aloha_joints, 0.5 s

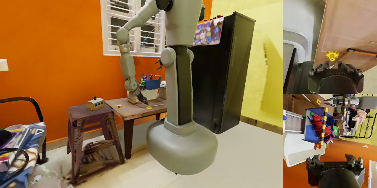R joints 16 47 -109 68 -53 28 47, 473 -151 379, 4 85 -52, -13 52 84, 79. L joints 44 -47 96 -56 142 39 9, 144 207 55, 18 -67 -72, 96 26 0, 22. Camera -814 885 450, 81 -53 -25, -54 -84 1
[0.764, -0.822, 1.675, -0.980, 2.487, 0.684, 0.162, 0.22, 0.275, 0.826, -1.909, 1.191, -0.926, 0.488, 0.826, 0.77]

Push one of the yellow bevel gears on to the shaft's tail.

[0.783, -0.858, 1.666, -0.936, 2.483, 0.693, 0.164, 0.35, 0.275, 0.826, -1.909, 1.191, -0.926, 0.488, 0.826, 0.78]
